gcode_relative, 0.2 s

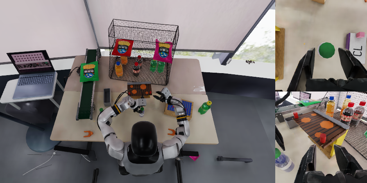R 404 -106 167, 55 76 -36, 81 -58 1, 31. L 312 -7 111, 3 -57 -82, -100 -4 -1, 41. Camera -146 44 1126, 51 -2 -86, -1 -100 2

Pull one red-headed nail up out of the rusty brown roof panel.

T1 G91 G1 X0.0 Y0.0 Z0.0 A0.0 B0.0 C0.0 S32.1
T2 G91 G1 X0.2 Y0.3 Z0.4 A0.0 B0.0 C0.0 S41.5
